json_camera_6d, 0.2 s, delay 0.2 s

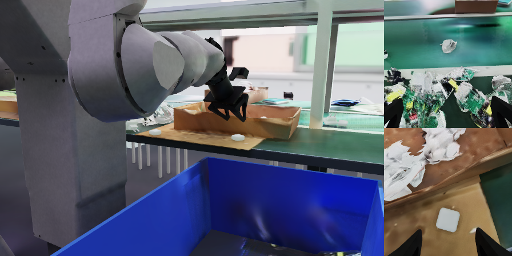R 122 -31 932, 41 69 59, 72 15 -67, 53. L -267 -186 1253, 44 16 88, 88 12 -46, 89. Camera 231, 0 -98 -20
{"right": {"position": [0.122, -0.031, 0.932], "rotation": [0.551, -0.709, 0.440, 0.725, 0.145, -0.674], "gripper": 0.053}, "left": {"position": [-0.267, -0.186, 1.253], "rotation": [0.182, -0.979, 0.091, 0.878, 0.120, -0.463], "gripper": 0.089}}

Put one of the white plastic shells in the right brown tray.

{"right": {"position": [0.127, -0.014, 0.940], "rotation": [0.570, -0.707, 0.417, 0.696, 0.147, -0.702], "gripper": 0.052}, "left": {"position": [-0.268, -0.189, 1.254], "rotation": [0.182, -0.979, 0.091, 0.878, 0.120, -0.463], "gripper": 0.089}}
